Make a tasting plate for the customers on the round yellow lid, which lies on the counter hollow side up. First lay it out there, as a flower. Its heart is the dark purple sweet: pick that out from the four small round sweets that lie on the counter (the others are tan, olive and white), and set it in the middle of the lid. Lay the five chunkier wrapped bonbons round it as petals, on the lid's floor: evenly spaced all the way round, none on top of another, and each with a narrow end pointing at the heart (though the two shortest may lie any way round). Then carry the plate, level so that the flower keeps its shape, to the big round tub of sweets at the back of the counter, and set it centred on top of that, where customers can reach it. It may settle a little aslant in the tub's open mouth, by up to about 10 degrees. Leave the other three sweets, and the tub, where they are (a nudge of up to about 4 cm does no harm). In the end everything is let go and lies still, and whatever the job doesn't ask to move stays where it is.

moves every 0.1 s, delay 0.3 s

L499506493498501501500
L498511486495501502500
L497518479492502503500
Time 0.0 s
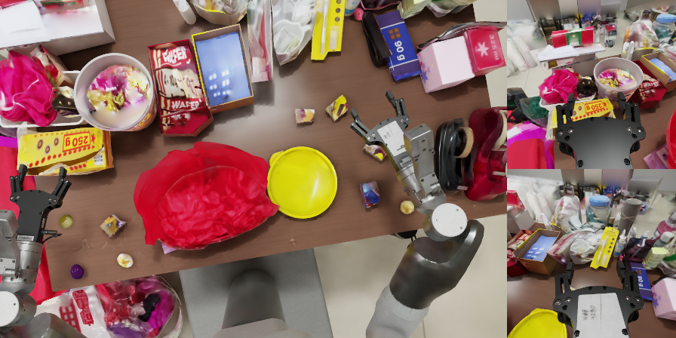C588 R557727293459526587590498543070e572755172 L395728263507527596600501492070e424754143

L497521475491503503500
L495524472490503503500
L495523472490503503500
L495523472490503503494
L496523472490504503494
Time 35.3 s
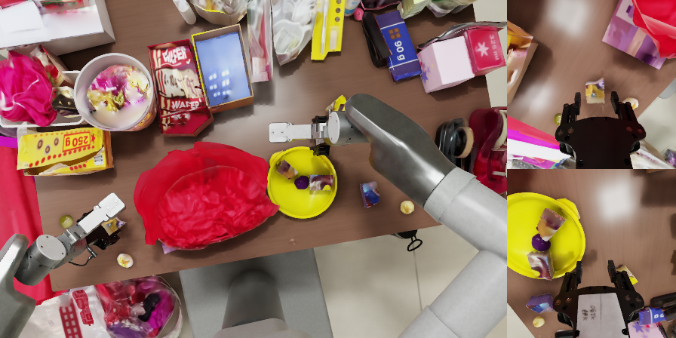C588 R537775283485599503491496600042e595675229 L412777232519596518568500427050e371683154

R519503522500483498505e490509508
R518503519499484498500e490511508
R511503513499491499500
R508502511500493500500
R509501510499491500500
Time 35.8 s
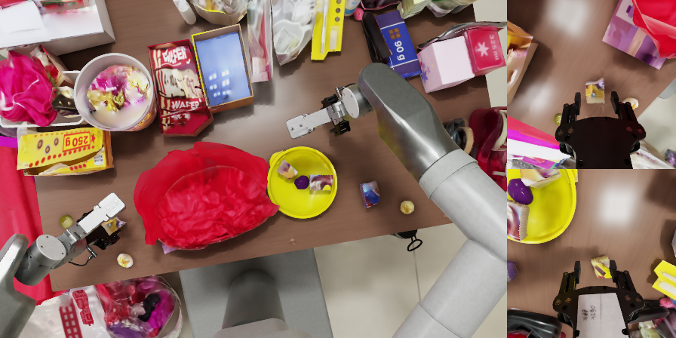C588 R546776294488599496458498591048e590676233 L412777232519596518568500427050e371683154

R509501510499492499500
R507502509500493499500
R505502506500495500500
R505501505500496500500
R505501505500496500500
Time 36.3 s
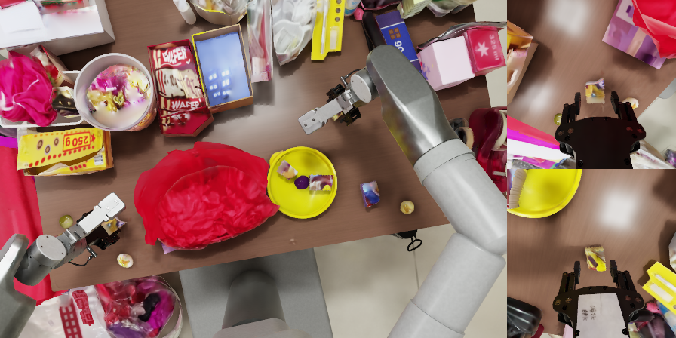C588 R550776298489599494445499583049e586679236 L412777232519596518568500427050e371683154

R504501505499496500500
R505501505499496499500
R503501504500497499500
R502501502
hold
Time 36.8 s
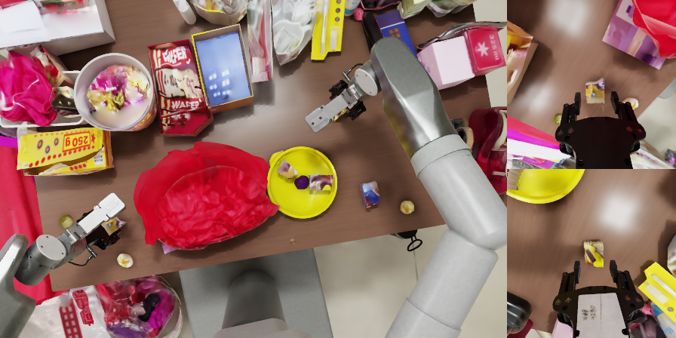C588 R552776301490599492438500578049e584680237 L412777232519596518568500427050e371683154

hold
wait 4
R500512499
R500522499500501501500
R501518497
R502515498
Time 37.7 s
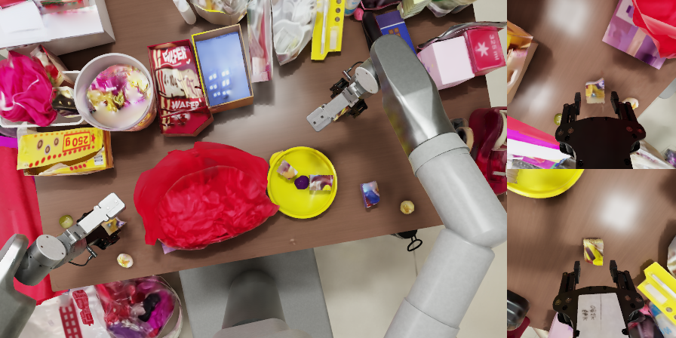C588 R553778302490599493437499578049e582682237 L412777232519596518568500427050e371683154

R500514500
R500515499
R501511499
R501508499
R501507500
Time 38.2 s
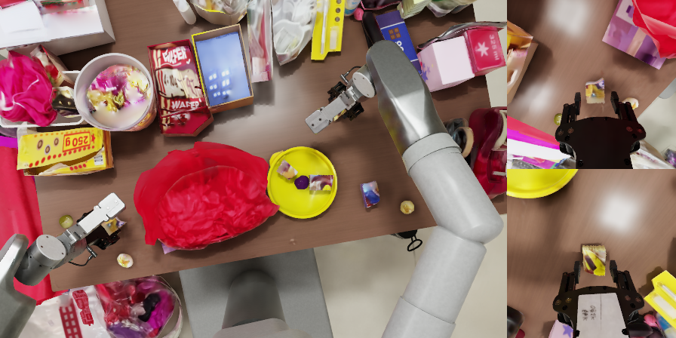C588 R552786301489599492438499578049e581686238 L412777232519596518568500427050e371683154

R500507500
R501506500
R501506500500501499495
R501507500500501499495
R500505499
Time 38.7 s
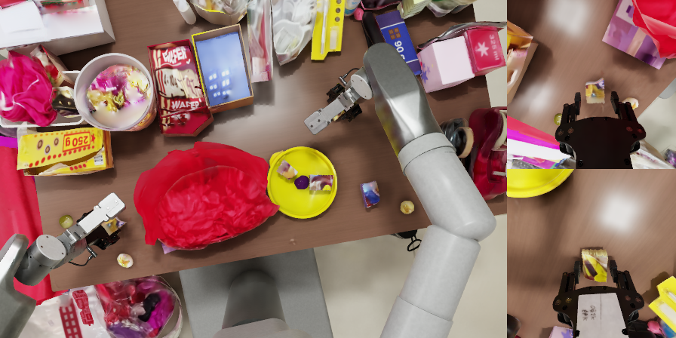C588 R553790301489599492438499578049e580688239 L412777232519596518568500427050e371683154

R501503500500500500460
R501501500500500500460
R501500500500500500468
R500500500500500500468
R500500500500500500468
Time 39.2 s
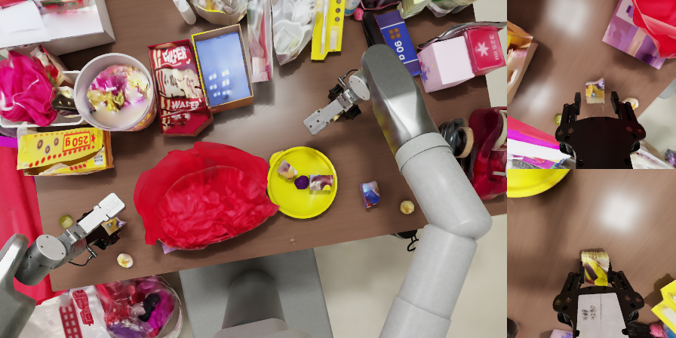C588 R553792301490599492438500579032e579688239 L412777232519596518568500427050e371683154

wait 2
R500500500
R500500500
R500492500
R500484500
R501473501
R501467501
R496468495501497500490
R491472487501494500490
R487483478500490500490
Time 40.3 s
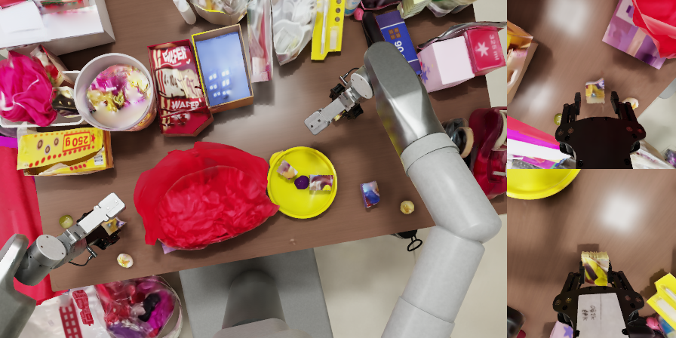C588 R553783300490599492438501578032e582684238 L412777232519596518568500427050e371683154

R486492474500488500490
R485497471500487501490
R485497471500487501490
R485498470500487500490
R484498471500487500490
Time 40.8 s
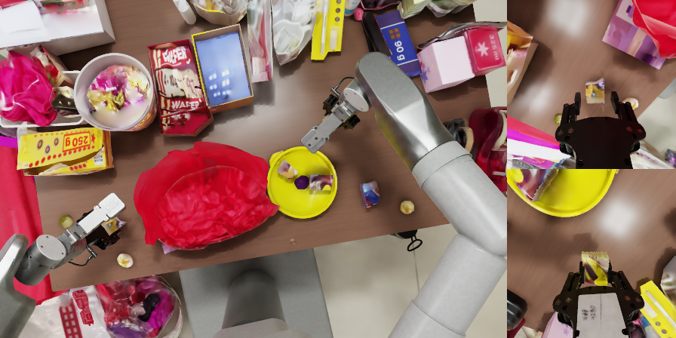C588 R546776289492599491425500566032e588676234 L412777232519596518568500427050e371683154

R484498471500488500490
R484498471500488501490
R484501471500487501490
R485504472500487500490
R491503483499493500490
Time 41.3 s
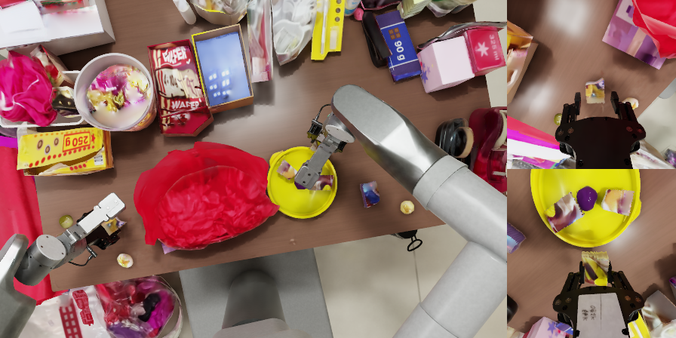C588 R538775274494599489411500546032e591673232 L412777232519596518568500427050e371683154

R495510492499497500490e500508501
R497518495500498500490
R497520493500498501490
R498510496
R499508497
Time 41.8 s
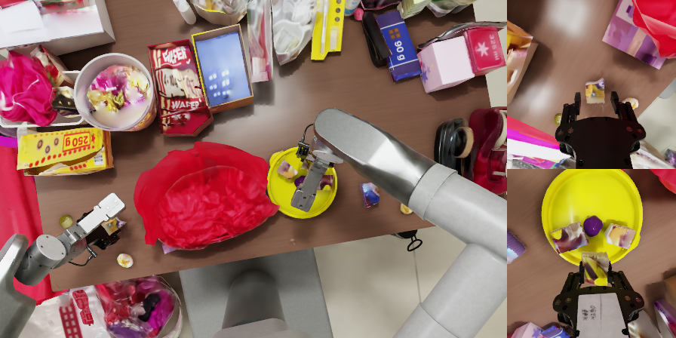C588 R534780266496599488406500535032e591674232 L412777232519596518568500427050e371683154

R499510500
R500511500
R501509500
R501507501
R500505501
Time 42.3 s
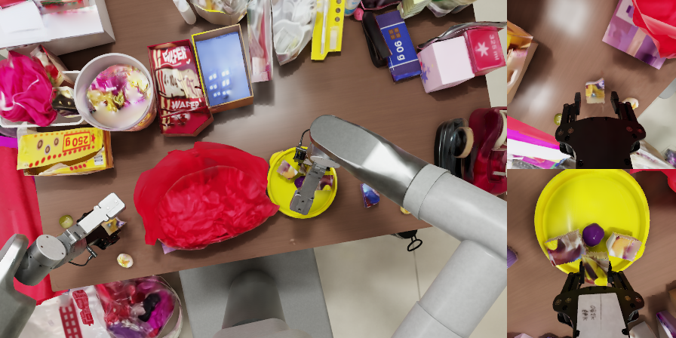C588 R533785265495599488406499534032e590677233 L412777232519596518568500427050e371683154

R500505501e501508500
R500506500e501509500
R500506500
R500503501500501500514
R500500502500500500509
